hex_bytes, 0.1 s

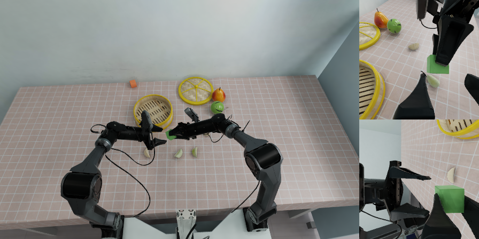R -42 851 491, -89 46 2, 46 88 9, 33. L -96 834 475, 80 56 22, 31 -7 -95, 62. Camera 1023, -1 83 56, 100 2 0

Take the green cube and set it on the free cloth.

8008008007FF8087FED177F97FB82A7F3801808658
